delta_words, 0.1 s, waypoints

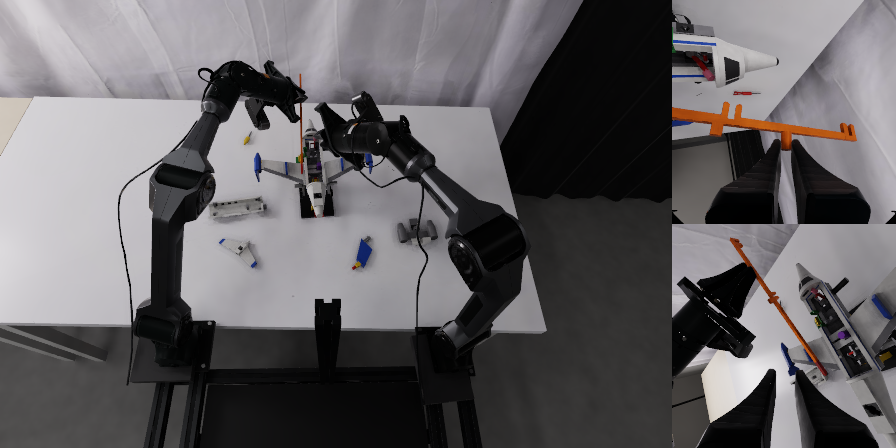R -13 648 587, -55 63 55, 54 77 -34, 16. L -75 687 760, 58 64 50, -43 -29 86, 8. Camera 918, 2 87 49, 100 -2 0

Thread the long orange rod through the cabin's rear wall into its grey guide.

R left 1 tipaway 0 open 1 L right 16 down 5 away 2 tipnear 1 ccw 2 tipright 2 close 8
